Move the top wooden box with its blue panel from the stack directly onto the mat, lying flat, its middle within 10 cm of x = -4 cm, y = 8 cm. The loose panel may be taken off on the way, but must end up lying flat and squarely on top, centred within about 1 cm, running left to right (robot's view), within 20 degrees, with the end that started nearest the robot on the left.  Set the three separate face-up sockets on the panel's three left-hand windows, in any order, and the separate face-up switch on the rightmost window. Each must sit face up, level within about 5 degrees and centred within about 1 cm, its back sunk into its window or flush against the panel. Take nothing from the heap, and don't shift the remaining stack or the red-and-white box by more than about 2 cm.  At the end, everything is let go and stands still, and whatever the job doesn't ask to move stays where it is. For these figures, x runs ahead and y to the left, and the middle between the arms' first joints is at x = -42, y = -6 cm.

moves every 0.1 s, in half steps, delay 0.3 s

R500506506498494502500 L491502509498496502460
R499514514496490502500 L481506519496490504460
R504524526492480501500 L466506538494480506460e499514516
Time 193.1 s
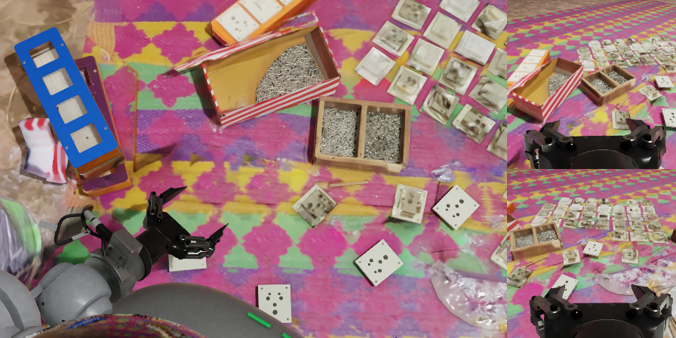C573 R567767254534561572590501456097e505691125 L480764317556557560574499432097e378689210

R502534534488472503500e598532510 L455510549490476507469e500520526
R504526528490478501500e588522508 L468506538494484508480
R500528526490478501500 L465504540494482508490
R494536532488472503500 L455510545488476507500e508528527
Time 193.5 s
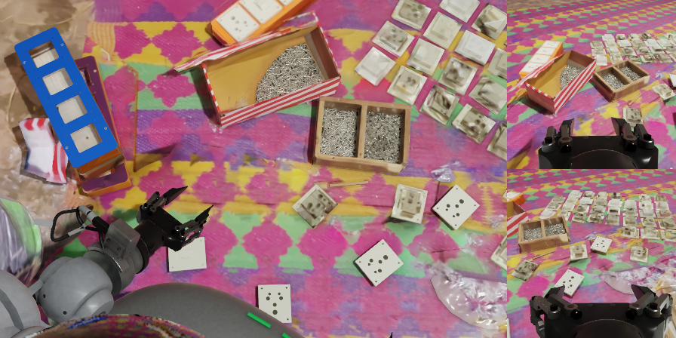C573 R567771260523566572595501469097e516695127 L472767325545564563582498443042e379692212

R502528530490476501500 L461504546492478505500e495522540
R502530528490476499500 L461506546492480505500
R496538532488472501500 L457512547488476505500
R502532526488476499500e590510536 L459508546490478505500e514530533
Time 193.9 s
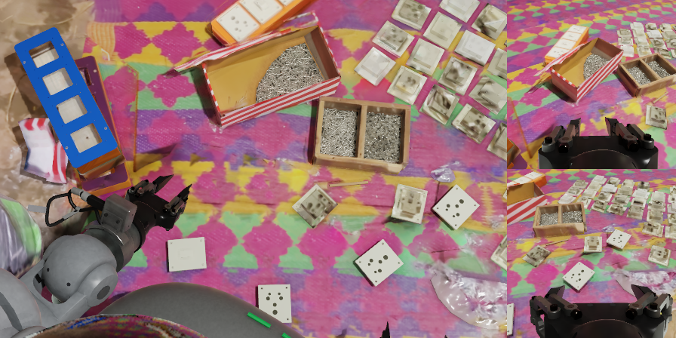C573 R567776266511570570599501483097e531700131 L465769332534569564589499454036e381697216

R502534526488476499500e590506540 L459508544490478503500e505528542
R498540530486472499500 L453512547488478505500
R502534526488476497500 L459510544490480505500
R500534524488476497500 L457510547490480505500e473506580
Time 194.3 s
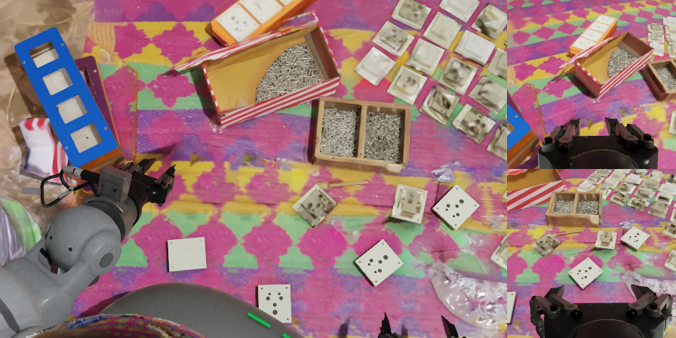C573 R567783273497576565600502503097e548703140 L455772341520577561596498471036e383703225

R498538528486472499500 L453516547486476503500
R504532526488478497500e567500556 L457510545492480503500
R502536524488478495500e562498558 L457510543490480503500e494506562
R496542524486472495500 L453514545486476503500e491504576
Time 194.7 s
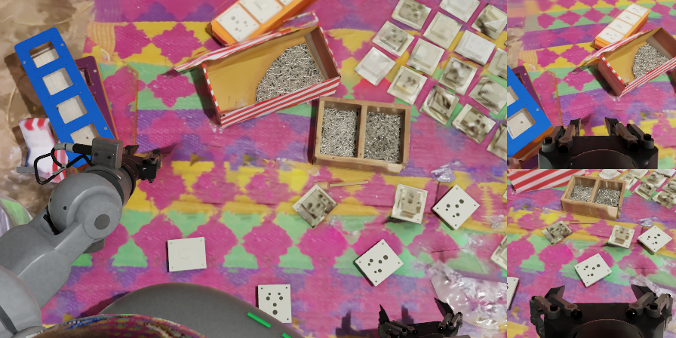C573 R567789280487581557598501520097e561705151 L446774351509582556599498487036e381706238

R500534524488476497500 L457508549490480503500
R500536524488476497500 L457512543488478501500
R498542530486472495500 L449514547486474499500e510508561
R498532528490478495500 L457510543490480499500e496496560
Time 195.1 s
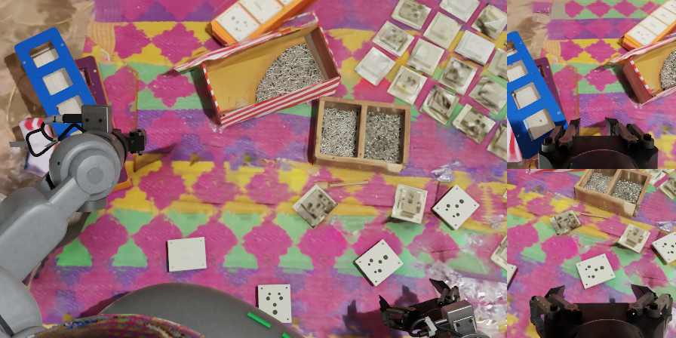C573 R567794286481585549594501535097e571705162 L439776358501586551600499500036e380707249

R495530522488476495500 L460510538488476501500
R493532518486468493500 L464514534482470499500
R496544532492476494500 L461516544484472497500e508496569
R490564529494488498500 L453520545488474497500e483476571
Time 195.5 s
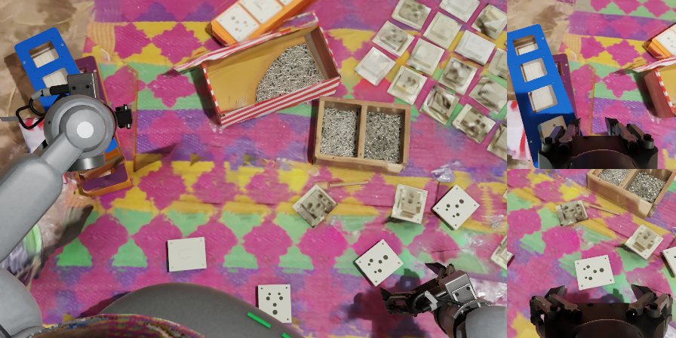C573 R567801291476590537585501553097e577706177 L430779366493591540598499520036e382708262

R487560519494494500500 L454518535492482501500
R489538515 L466522528492486497500
R494524508 L468524526492488497500e485474545
R496520504 L466520530492488499500e475464553
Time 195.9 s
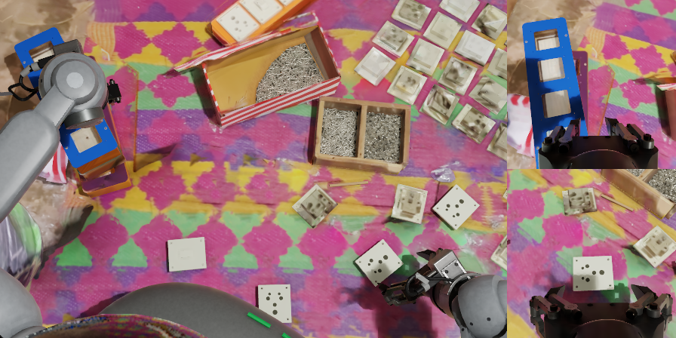C573 R567809297475592531580501561097e578708187 L423781373489594532594499534036e383707272

R498514506 L468516524494492502500
R496510506 L479516517496492500500
R496508506 L483512511496494500500e480472529
R498506504 L492508507e472460532
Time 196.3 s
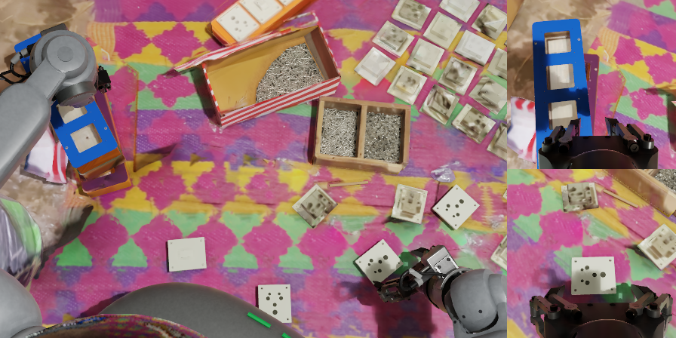C573 R566813297475592531579501561097e577709190 L418785379489596527591499541036e381703280

R498504502 L485506509498498502500
L492510505498496498500
L489510509498494498500e487474523
L487508509496494500500e484468531
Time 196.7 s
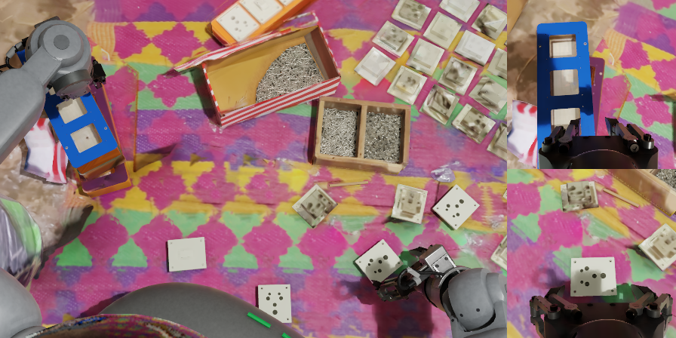C573 R566814298475592531579501561097e576710191 L416787380488596524590500544036e379698285

L483506509
L494506502
L498504500
hold
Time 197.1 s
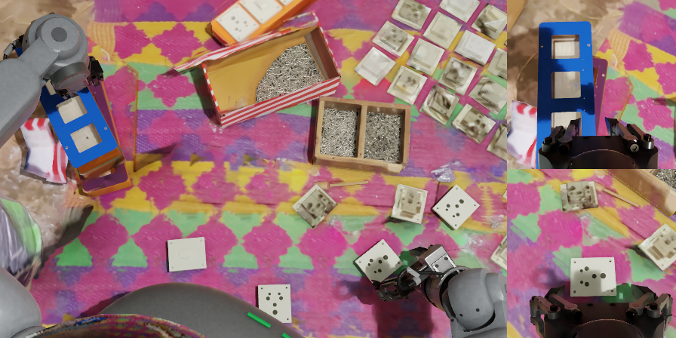C573 R565815298475592531579501561097e576710191 L414788382489597522588500547036e377695288

Le496492504
Le494492504
hold
hold
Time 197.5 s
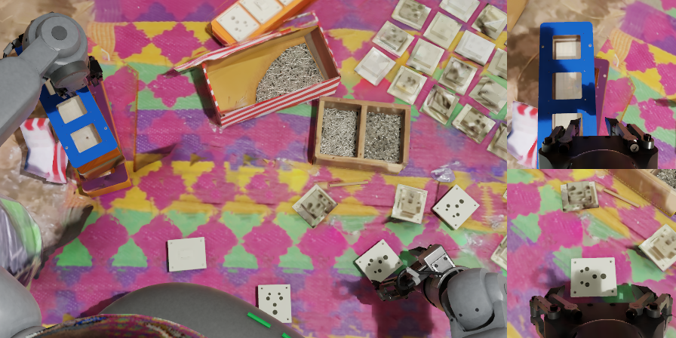C573 R565815298475592531579501561097e576710191 L414789382489597522588500547036e377695289

hold
R494508504 L496514498500498498500
R486516505500498500500 L492528496
R481526509500498500492 L490536493
R483532511500498500492 L494536494e501496508
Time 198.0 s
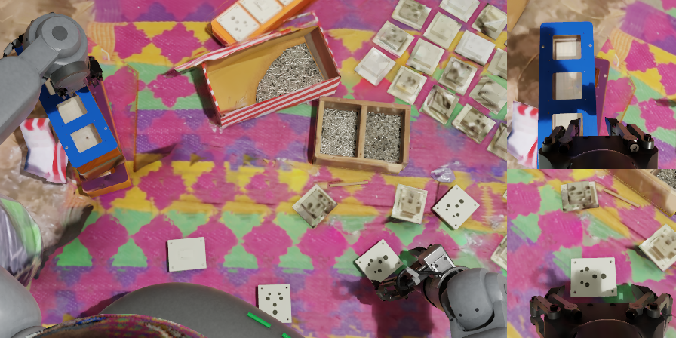C573 R565815298475592531579501561097e575710192 L414789383489597523588499547036e377695289

R487528509500500500494 L498520496500500502478e497488512
R492522507 L496504500500500502478
R498512504500500500460 L500498500500500500484
R500504502500500500460 L500498500500500500491
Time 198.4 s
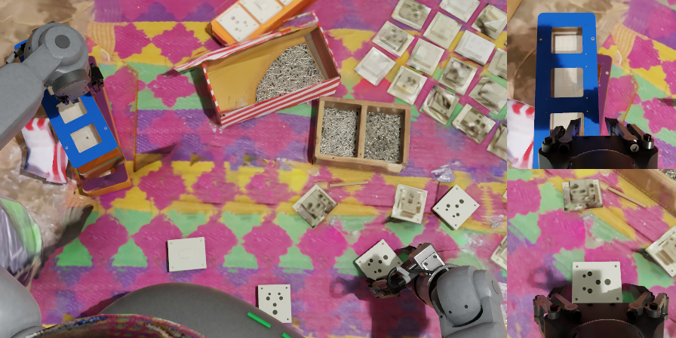C573 R562821300475592531579501562090e573712195 L413795381489597522588499548030e377695289

R502498502500500500470 L500490500500500500491
R500498502500500500476 L500480500500500500491e485478511
R500484500500500500476 L484480493e474468504
R500472500500500502476 L467484484
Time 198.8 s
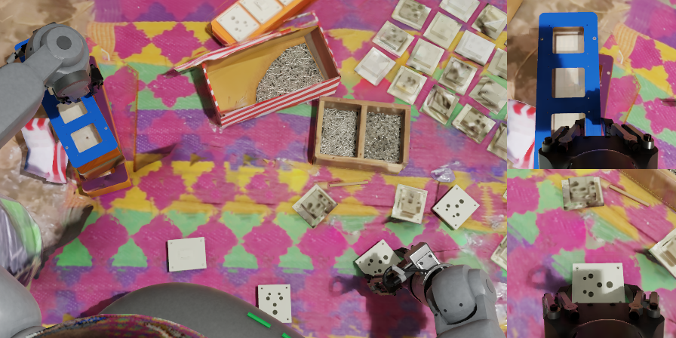C573 R562822301475592531579501562075e572712196 L413794381489597522588499548024e375692290

R500446500500492502490 L467496480
R504430498500488500490 L475498486
R506432502502488498490 L485500491
R491440487502486498490 L490504495
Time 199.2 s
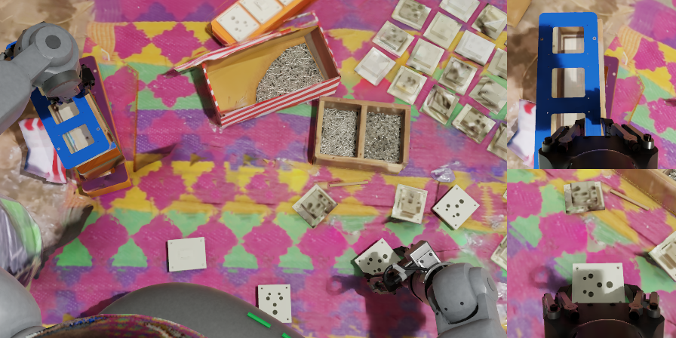C573 R561815300473592529577502564075e575710194 L407792379489597522588500548024e372688290

R480440475500484498490e520482467 L498508500
R478438473500484500490e518484467 L498510498
R470446466502486502490 L500512498e499494508
R467456458502486500490 L500510500e499492508
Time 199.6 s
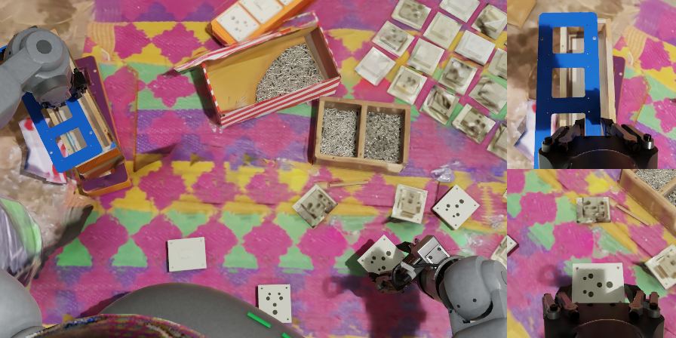C573 R558803298471592527570501572075e580707190 L406793378489597522588499548024e370687289

R463464452500486500490 L496508500
R459464451500484500490 L498506500500500500514
R461466451500486500490 L498502502500500500509
R465472456500488500490 L500502500500500500506
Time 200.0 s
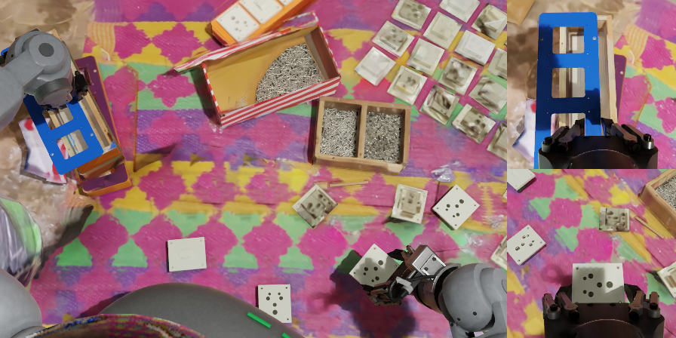C573 R552796291468592525563501577075e582704184 L406795378489597522588499548024e370686289

R478482471500492500490
R483486477498494500490
R483486477498494500490e495502484
R487490483e491504485
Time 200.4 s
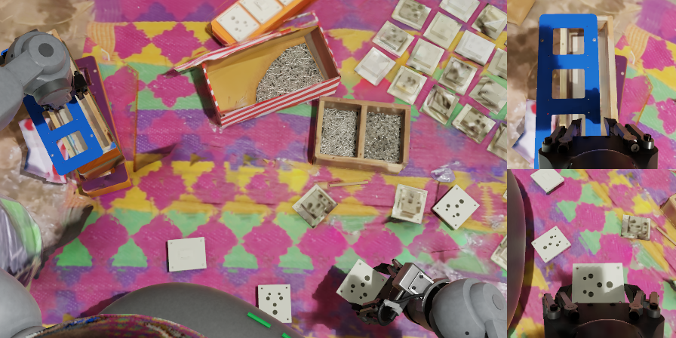C573 R545790284466592522557501582075e584701179 L406795378489597522588499548032e370686289

R494494496 L500492500
R500494504 L500484500
R498496502 L500480502e490480507
R498496502 L500486502e492484507
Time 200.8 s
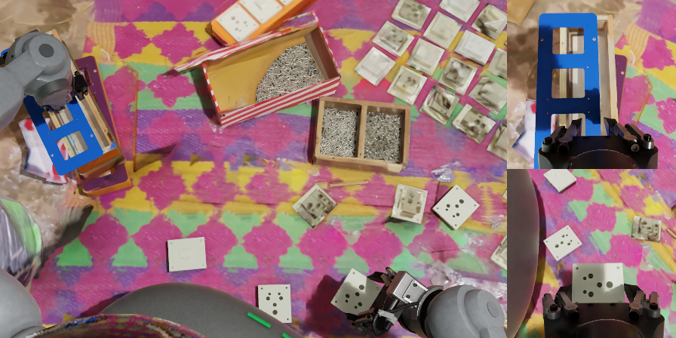C573 R544789281466592521555502584075e583701177 L406795378489597522588499548032e370686290

R498496502 L498488500
L500488498
Re490508493 L500484500
Re488510493 L500482502
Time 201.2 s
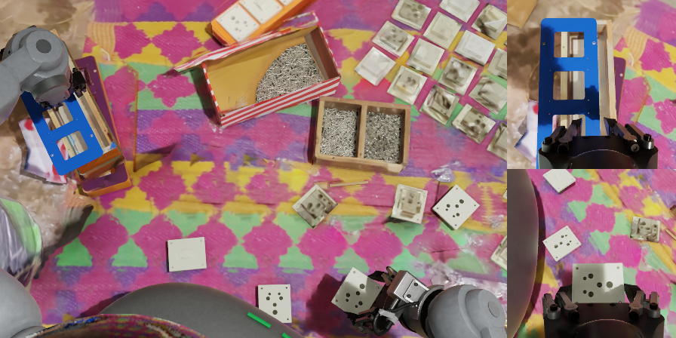C573 R544789281466592521555501584075e583701177 L406792378489597522588499548032e369683290

L500490500
L498494502
L500498500
hold
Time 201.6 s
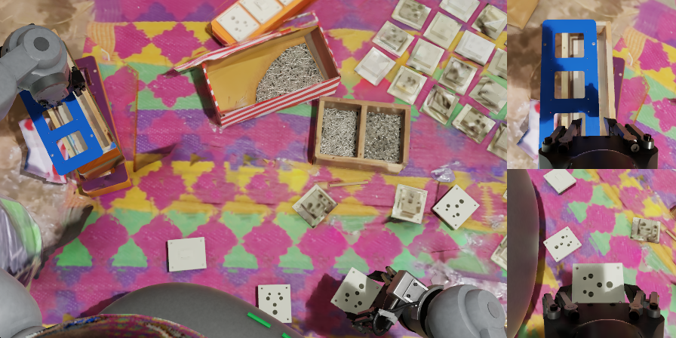C573 R543789281466592521555502584075e582702177 L406790378489597522588499548032e368682290

hold
hold
hold
hold
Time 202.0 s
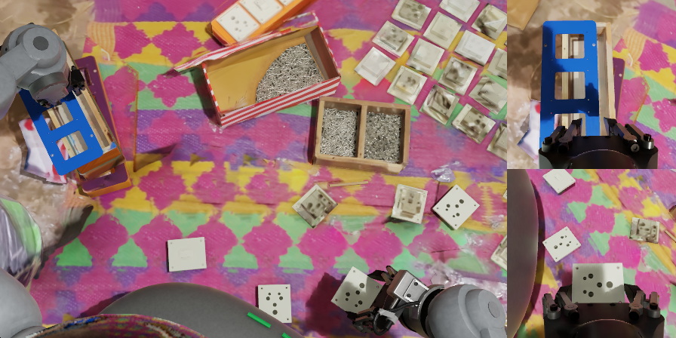C573 R544789281466592521555501584075e582702177 L406790378489597522588499548032e368682290

hold
L507500514500500500489
L514502529500500500489
L521510543500500500492
L523518548
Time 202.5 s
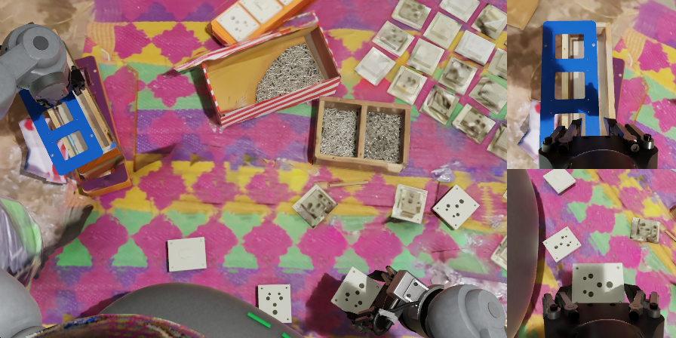C573 R544789281466592521555501584075e582702177 L407789380489597522588499548026e370684292

L512530529
L499542508
L496544496
L500538496
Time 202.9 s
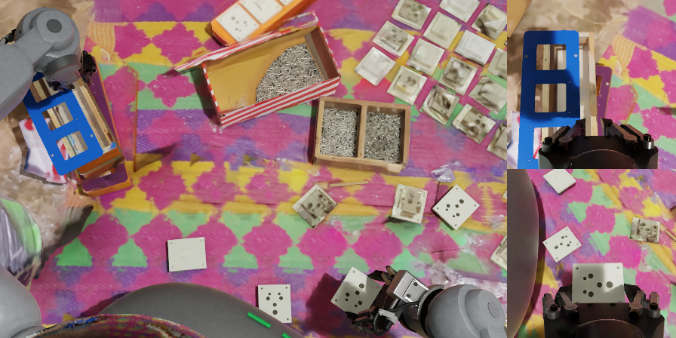C573 R544789281466592521555501584075e582702177 L411791388489597523588499548022e375688295

L500520498500500500478e503496508
L498508496498500500478e497488510
L496500500500502502487
L498500502500502502491
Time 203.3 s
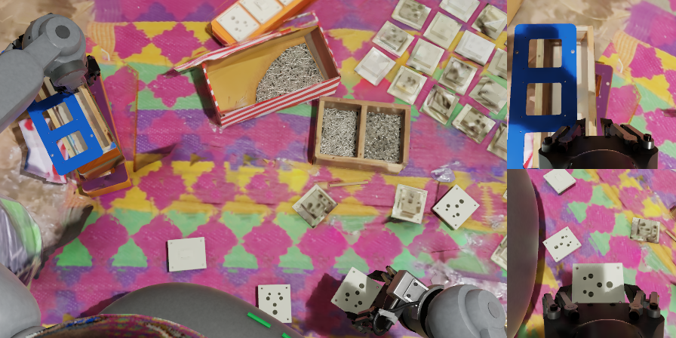C573 R544789281466592521555501584075e582702177 L411798387489597522588499548011e378690296

L500486502500500500491
L500472502500500500491
L506458498502510500491
L517454489502522500491
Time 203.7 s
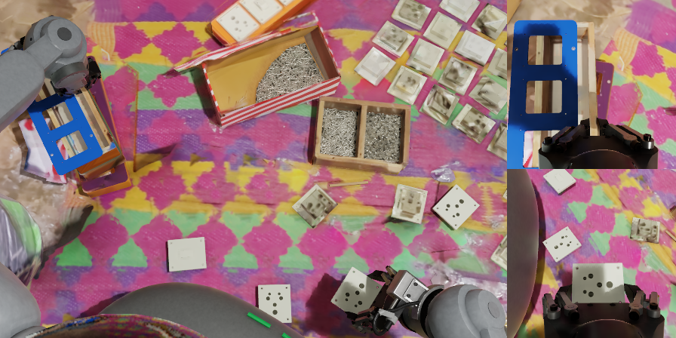C573 R544789281466592521555501584075e582702177 L410797386489597521588500548010e376688297

L527468480500530500491
L533484478500532500491e475458508
L540496466500536500491e479458511
L545500459500540502490
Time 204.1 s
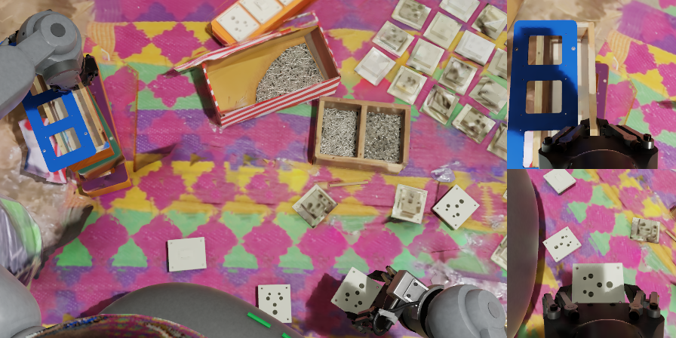C573 R544789281466592521555501584075e582702177 L413790385491597523593499537010e373683297

L555502451500542500491
L559502448498542500491
L534500468498524500491
L536500468500524500491e495474514
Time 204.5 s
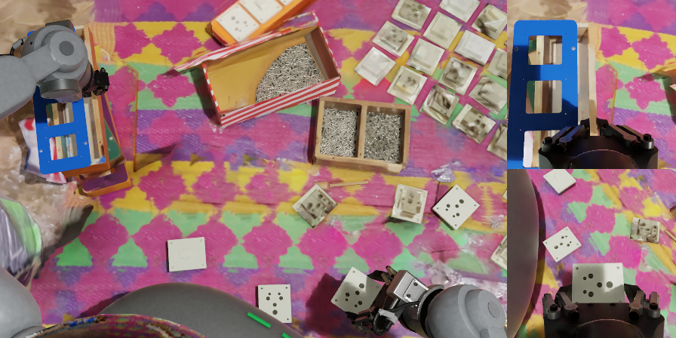C573 R544789281466592521555501584075e582702177 L422790378498597525599499511010e369677298

L545500461500534500491e495468518
L538500468500524500491
L536500468500524500491
L544500463502534500491
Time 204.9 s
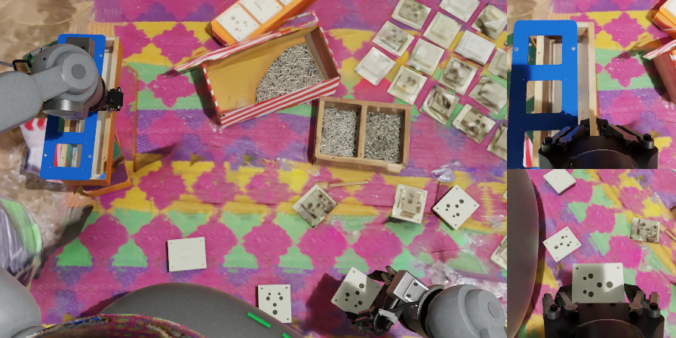C573 R544789281466592521555501584075e582702177 L432790369504597524599499488010e368673299

L538500468498524500490e503484514
L538500466498524500491e505484518
L546498467502534500490
L536500466500524500491
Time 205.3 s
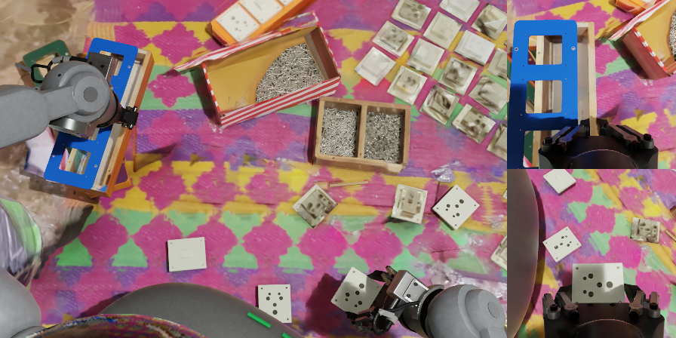C573 R544789281466592521555501584075e582702177 L439791363508597523596499470010e368671300

L538502464498524500491
L548500463500534500490e509494517
L542500469500524498491e509490519
L536500468500524500491
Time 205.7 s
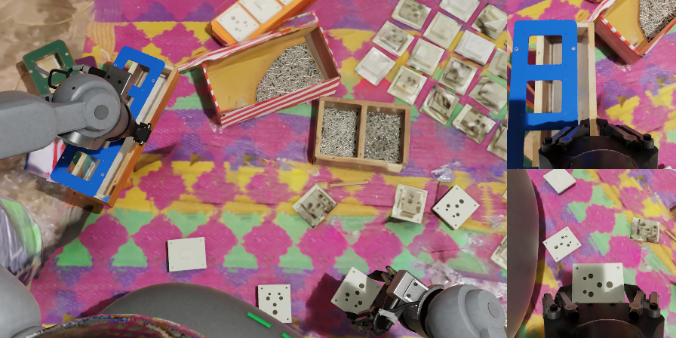C573 R544789281466592521555501584075e582702177 L445790358511597522589501455010e369670302

L542500463500534500490
L540500466498524498491
L540500466500524500491
L546500463502534500490e519498523
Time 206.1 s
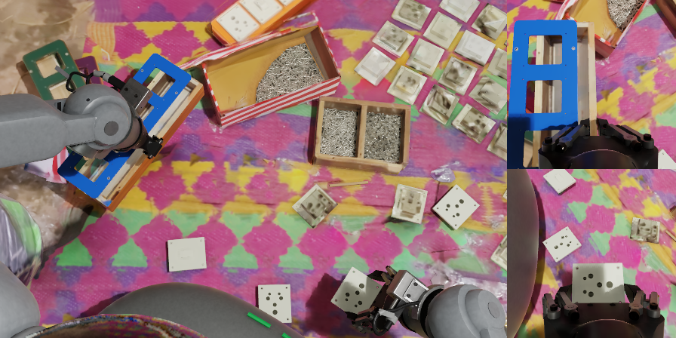C573 R544789281466592521555501584075e582702177 L455791349516597519576499436010e371670305

L542500465498524498490e516490527
L536500468500524500491
L542500465502532502490
L540500466498522500491
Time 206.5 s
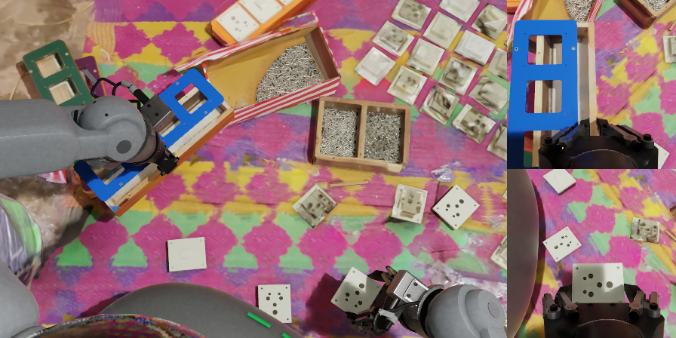C573 R544789281466592521555501584075e582702177 L463791343520597515565499424010e373670308

L538500466498524500491
L542502463500534500490
L553502453500542500490
L549504455500542500491
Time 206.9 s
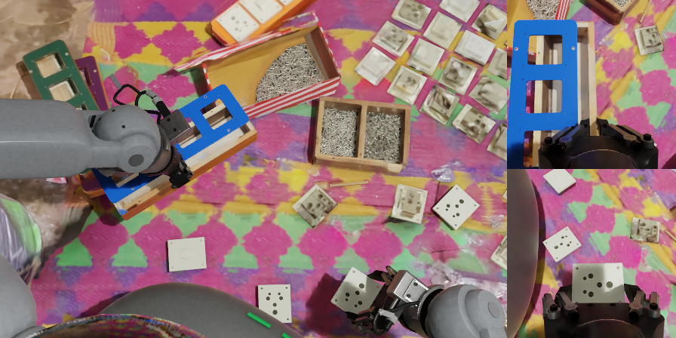C573 R544789281466592521555501584075e582702177 L469791337521597512551500414010e378669313

L540508464500540500491
L536510466500540500490
L540514464500540500491
L549518459500540500491
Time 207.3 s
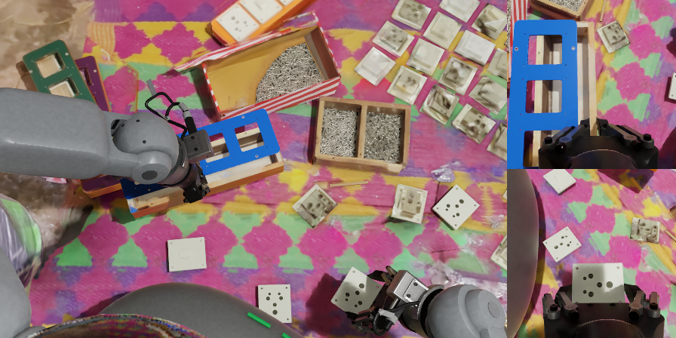C573 R544789281466592521555501584075e582702177 L479792328525597505523500403010e385667320

L553526455500536500490e568510536
L553530457500532502490e574510535
L540526468500526502490
L538530470502526500491
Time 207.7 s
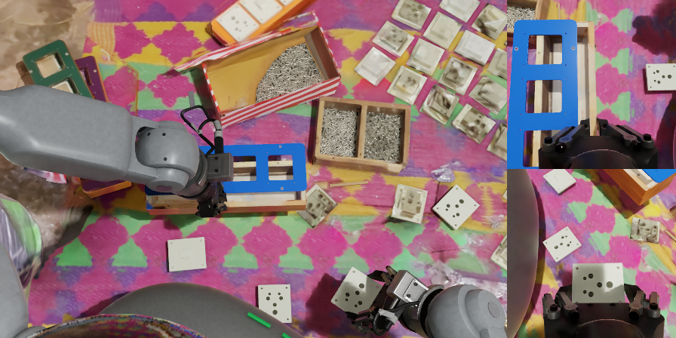C573 R544789281466592521555501584075e582702177 L490796318525597498493499400010e396669326

L540538468502532500491
L534528470500524500491e571498525
L529528482500524500491e573490525
L525532486502528502490
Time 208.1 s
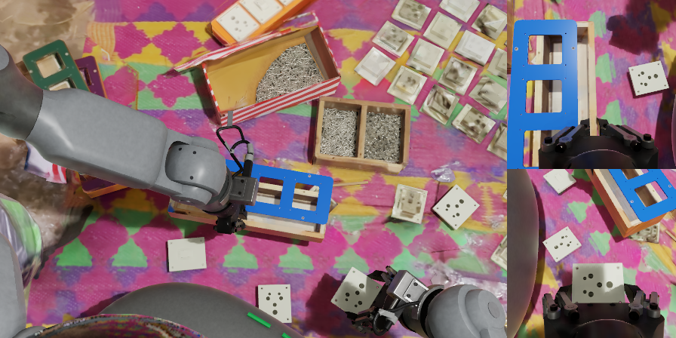C573 R544789281466592521555501584075e582702177 L497802311524597493475499403010e408671330

L525532480502524502490
L521524485502520500490
L517520489500516500490e552494509
L514516493500514500491e552490509
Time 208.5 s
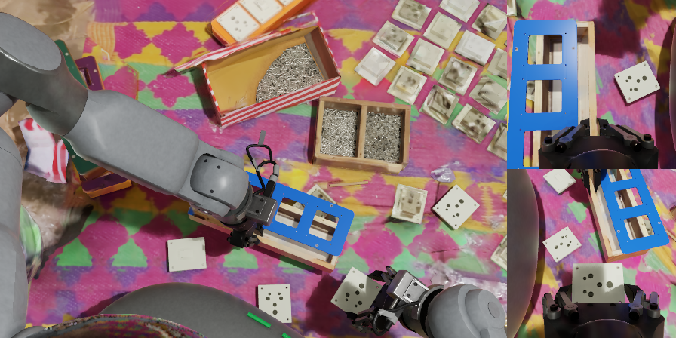C573 R544789281466592521555501584075e582702177 L503807306522597489459499409010e421671334

L514514499502512500490
L508512497502510500490
L508510495500508500491
L508510495500508500490e532492504
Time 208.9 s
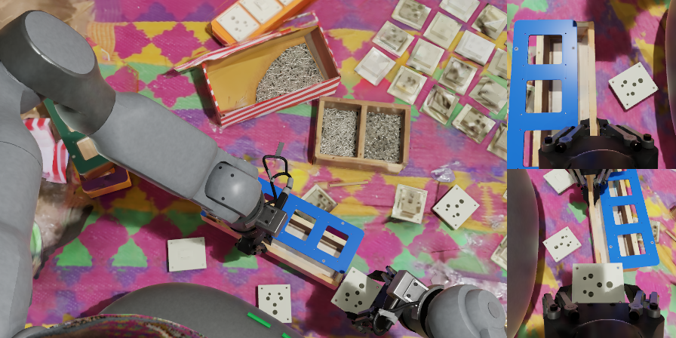C573 R544789281466592521555501584075e582702177 L505811304521597487450499413010e429671335

L510510497502508500490e538490504
L508508497502508500490
L504504500
hold
